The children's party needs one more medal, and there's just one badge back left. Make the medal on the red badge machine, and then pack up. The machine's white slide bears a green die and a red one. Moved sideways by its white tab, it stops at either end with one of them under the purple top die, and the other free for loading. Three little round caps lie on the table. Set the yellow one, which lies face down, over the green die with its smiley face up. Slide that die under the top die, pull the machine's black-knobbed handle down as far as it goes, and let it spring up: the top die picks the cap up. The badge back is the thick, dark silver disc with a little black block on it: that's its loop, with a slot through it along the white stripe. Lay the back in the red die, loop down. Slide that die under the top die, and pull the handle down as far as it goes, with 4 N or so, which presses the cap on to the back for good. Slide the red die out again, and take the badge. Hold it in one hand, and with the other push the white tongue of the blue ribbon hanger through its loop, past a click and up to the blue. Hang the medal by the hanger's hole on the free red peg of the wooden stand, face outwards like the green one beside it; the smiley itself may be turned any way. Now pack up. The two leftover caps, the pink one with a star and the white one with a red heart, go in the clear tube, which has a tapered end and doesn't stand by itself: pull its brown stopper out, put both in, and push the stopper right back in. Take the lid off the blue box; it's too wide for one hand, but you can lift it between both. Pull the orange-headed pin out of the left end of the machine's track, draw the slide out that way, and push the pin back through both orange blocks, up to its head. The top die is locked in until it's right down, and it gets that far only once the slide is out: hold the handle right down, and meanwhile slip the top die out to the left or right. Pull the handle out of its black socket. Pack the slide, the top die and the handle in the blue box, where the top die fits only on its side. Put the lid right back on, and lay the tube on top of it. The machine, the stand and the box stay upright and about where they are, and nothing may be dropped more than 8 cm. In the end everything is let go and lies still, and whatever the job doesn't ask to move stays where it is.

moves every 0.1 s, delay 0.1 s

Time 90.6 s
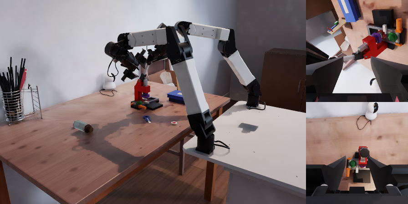C519 R496562586440567544438496422045 L486569558536554576440576474044

R499506520505503498500
R499508521504503498500
R498510521504504498500
R498509520503504498500
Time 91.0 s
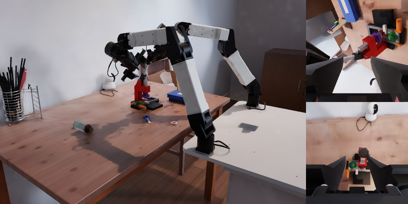C519 R495562587440566544438497421046 L486569558536554576440576474044

R498508520503504498500
R499508520503504498500
R499508520503504498500
R499508520503504498500
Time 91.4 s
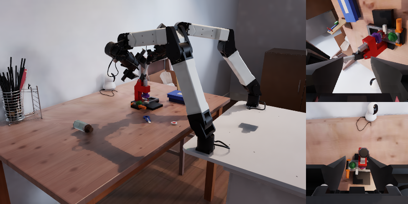C519 R495562587440566544438497421046 L486569558536554576440576474044

R499509520503504498500
R499509520503504498500
R499508520503504498500
R499507520503504498500
R502502515504503498500
R503499511504503499500
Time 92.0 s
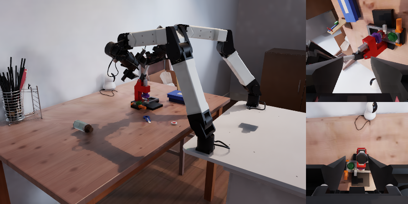C519 R494565590441567545437498422046 L486569558536554576440576474044

R503499508503502499500
R502500506
R502499504
R502499502
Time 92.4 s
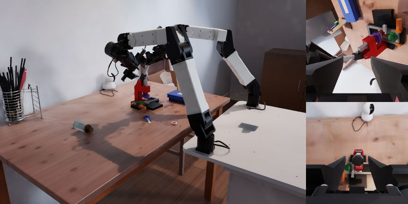C519 R494565592443567548436500423046 L486569558536554576440576474044

hold
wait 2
R500499500500500500495
R500499500500500500495
R500499500500500500490
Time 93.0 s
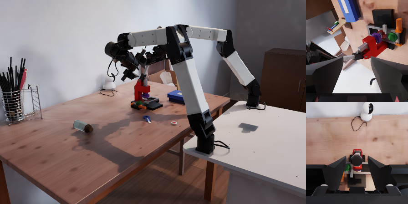C519 R494565592443567548436501423043 L486569558536554576440576474044

R500500500500500500490
R500500500500500500490
R499500500500500500490
R499500500500500500490
